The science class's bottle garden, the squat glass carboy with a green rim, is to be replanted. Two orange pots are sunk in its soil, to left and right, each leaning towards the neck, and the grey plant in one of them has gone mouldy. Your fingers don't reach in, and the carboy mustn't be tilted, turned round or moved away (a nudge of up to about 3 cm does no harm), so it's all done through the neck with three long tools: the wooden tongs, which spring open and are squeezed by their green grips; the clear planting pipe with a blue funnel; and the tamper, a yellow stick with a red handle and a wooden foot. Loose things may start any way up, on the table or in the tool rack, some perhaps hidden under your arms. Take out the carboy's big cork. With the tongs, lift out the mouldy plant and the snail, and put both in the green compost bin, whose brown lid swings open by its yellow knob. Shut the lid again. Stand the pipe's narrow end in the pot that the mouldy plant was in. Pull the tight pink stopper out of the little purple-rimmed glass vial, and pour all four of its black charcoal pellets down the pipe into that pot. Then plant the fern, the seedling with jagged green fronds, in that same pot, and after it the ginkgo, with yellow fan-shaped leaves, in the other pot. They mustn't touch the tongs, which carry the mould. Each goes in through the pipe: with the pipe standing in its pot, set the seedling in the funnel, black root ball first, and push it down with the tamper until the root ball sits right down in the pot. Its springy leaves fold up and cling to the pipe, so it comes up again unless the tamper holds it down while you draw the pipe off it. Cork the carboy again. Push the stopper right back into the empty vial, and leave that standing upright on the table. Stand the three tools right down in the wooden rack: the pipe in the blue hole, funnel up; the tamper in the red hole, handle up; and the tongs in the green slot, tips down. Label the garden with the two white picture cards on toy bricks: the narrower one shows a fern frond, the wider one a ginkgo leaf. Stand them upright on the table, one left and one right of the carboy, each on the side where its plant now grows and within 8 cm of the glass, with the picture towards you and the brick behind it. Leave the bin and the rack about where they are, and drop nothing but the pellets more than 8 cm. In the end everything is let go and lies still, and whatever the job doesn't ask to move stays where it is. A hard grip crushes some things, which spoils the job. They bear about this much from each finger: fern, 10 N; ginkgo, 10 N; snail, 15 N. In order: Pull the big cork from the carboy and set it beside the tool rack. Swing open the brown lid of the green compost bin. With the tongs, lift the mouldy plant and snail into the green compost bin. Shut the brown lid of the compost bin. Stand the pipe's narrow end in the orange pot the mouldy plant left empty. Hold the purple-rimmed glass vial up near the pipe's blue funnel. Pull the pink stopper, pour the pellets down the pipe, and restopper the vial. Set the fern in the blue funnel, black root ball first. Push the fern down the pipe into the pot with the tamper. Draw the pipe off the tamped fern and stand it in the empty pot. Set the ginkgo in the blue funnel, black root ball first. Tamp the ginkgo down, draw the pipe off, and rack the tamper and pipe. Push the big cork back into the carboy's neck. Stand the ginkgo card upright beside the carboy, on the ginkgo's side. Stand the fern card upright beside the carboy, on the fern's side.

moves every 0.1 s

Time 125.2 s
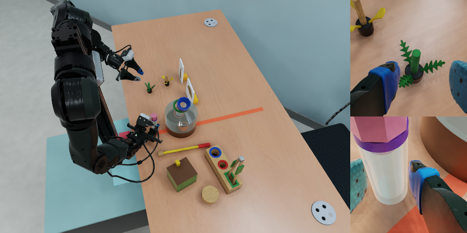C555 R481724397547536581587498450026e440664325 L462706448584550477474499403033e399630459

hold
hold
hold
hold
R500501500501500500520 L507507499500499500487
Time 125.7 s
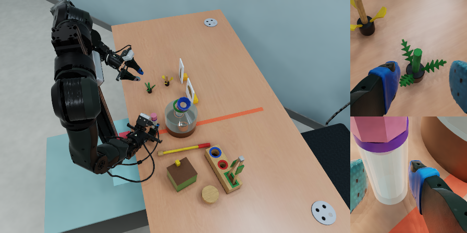C555 R480724397546536581587499451026e440664325 L463706448584550478475499403030e399631459

R500501500501500501520 L513515497500499500487
R500500500500500500517 L510511497500500500493
R502498501 L508511498
R501498500 L509512498
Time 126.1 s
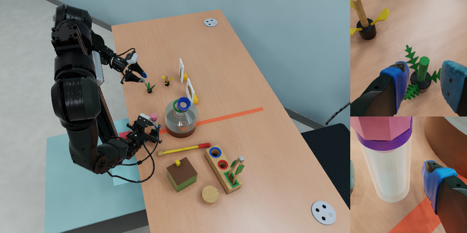C555 R480725397546536581587499451044e440664326 L467710448584549479475500403021e400637456

L510513497
L505508499
L504507499
L504507498
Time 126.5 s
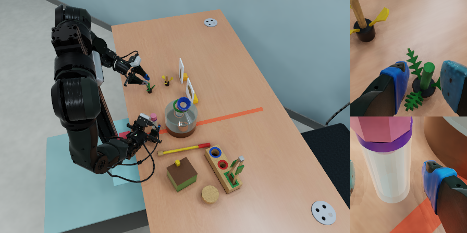C555 R480724397546536581587499451044e440664326 L470714448584549479476500403021e401641454

L505507497
L504507498
L504507498
L504507498
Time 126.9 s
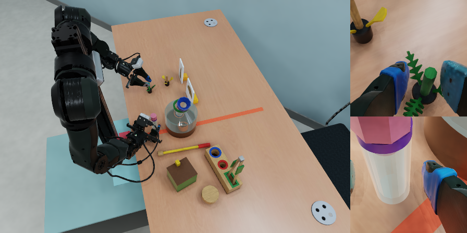C555 R480724398546536581587499451044e440664326 L472716447584549479476500403021e402644453

L503505498
L501503499500500501487
L500502499500500501487
L500501498500501500494
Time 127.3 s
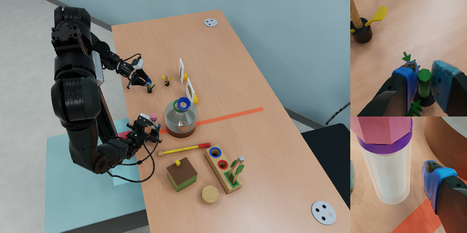C555 R480724398546536581587499451044e440664326 L472717447584550479476500403008e403644453

hold
hold
hold
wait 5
R493484486 L501486499
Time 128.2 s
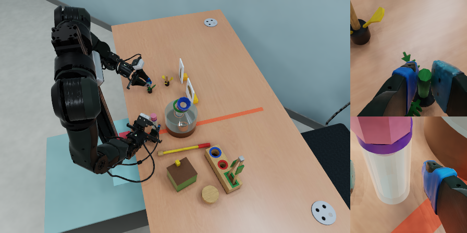C555 R480723397546535582587499451044e440663324 L472716446584550478475500403008e403644453

R486467472 L501471498
R491459467 L508463490502502500500
R501457473500501502500 L514464481503505501500
R512450475501502501482 L519461470503507501500
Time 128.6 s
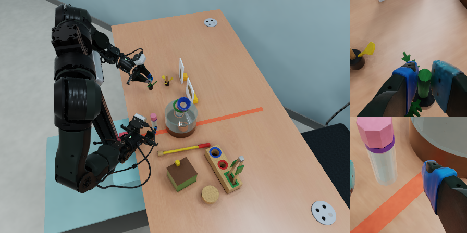C555 R479708385546537581587500450041e436655307 L476705441581553476471502404008e402635458

R516446473501502501482 L522458467505507502500
R515448471499502502489 L524455464504507501500
R516448472 L524455463504508501500
R516463476497503502500 L523459470504507500500
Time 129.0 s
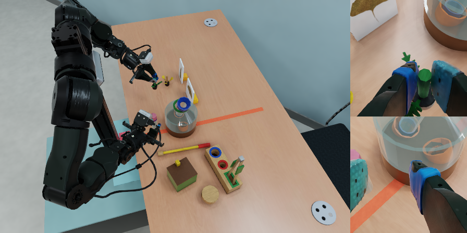C555 R485688374548539579585502448027e438641294 L483690428575559472461507408008e404630461

R516480479494504503500 L520463474503506499500
R515488480493505503500 L518467478503505499500
R510493487495503501500 L513478486501503499500
R510500489494504502500 L513478485501503499500
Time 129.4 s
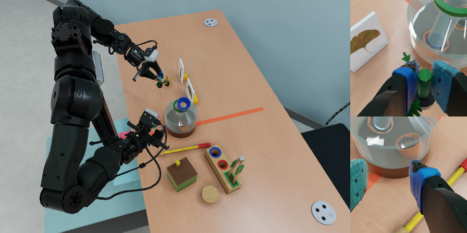C555 R490684368551545573582500443027e441635290 L488681421574560470455510411008e407632462

R513507486492506505500 L513476482503503501500
R518507483490508504500e501502501 L517467475502505499500
R512503490494505502500e499503501 L511478484501504499500
R512503493495505502500 L511479484501504499500
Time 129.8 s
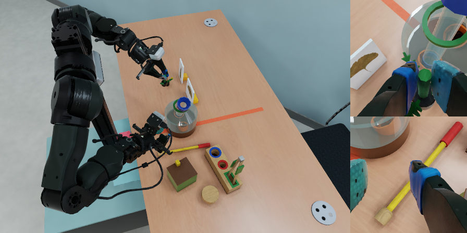C555 R495687363553558562577498436027e442635290 L493672415570564470451513414008e414640460

R513509491493506504500 L512479480503504501500
R517511489491507504500 L517469473502506499500
R517513490492508505500 L518474472503506500500
R517515491492508507500 L520478471503506501500
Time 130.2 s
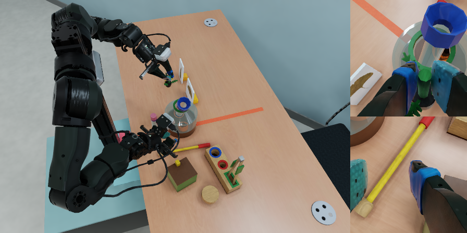C555 R500691359554568550571496429027e444639292 L499664405566568467444515419008e428647455

R516516491492508508500 L520482470503507501500
R517514494494508509500 L522491472504506501500
R516515497495509510500 L521500470504506502500
R516513498495508509500 L518504472504506503500
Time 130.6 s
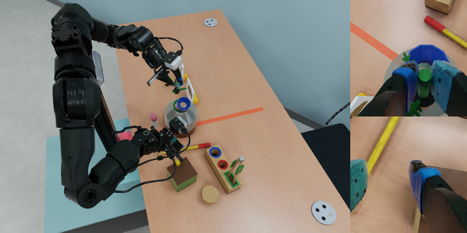C555 R506696356550577539564497423027e447645296 L506661394562570465437517424008e444650448

R516515501496509512500 L519507474504506503500
R518517502497510516500 L520510474505506502500
R514511503499507510500 L512508483503503502500e519492491
R514510504500507510500 L505505494e509492501
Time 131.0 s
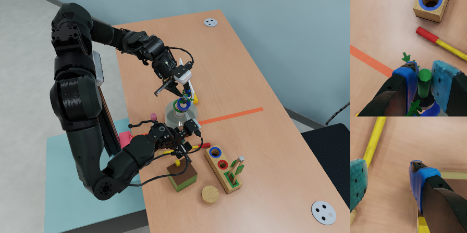C555 R512702357539587530553505416027e455652304 L513664384557574464431520431008e454649441

R513515507500508515500 L503504501501500500500
R516516509501510518500 L501508504
R518514510501511517500 L500510505
R511509506500507510500 L500508505
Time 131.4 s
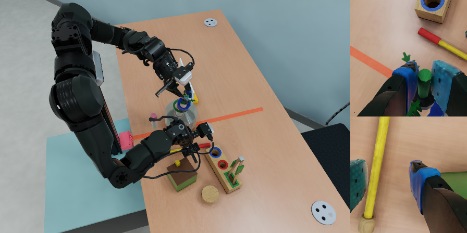C555 R517707361523593528540517410027e463656313 L513666384557574464430520431008e454648442

R509508506501505509500 L499505503
R507510506501506512500 L500501502e501495505
R508510506501506512500 L499501502e501494506
R506505504501504507500 L500500503
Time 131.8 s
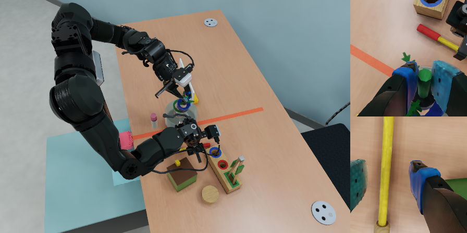C555 R520710363513595528530523407027e469656319 L513668385556575465430520432008e454647443

R504505502500503506500 L501500502
R503506503500503506500
R504506505501503506500
R503506504501503507500
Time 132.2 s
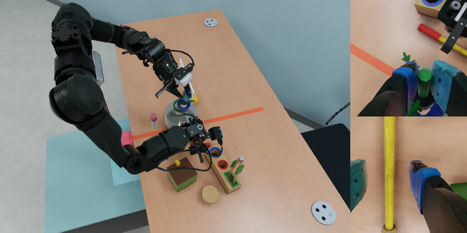C555 R522712364507596528524526406027e472656323 L513668385556575465430520431008e454647443

R504505504500503507500
R505505504500503506500
R502503503500502504500
R499502500 Le502495503
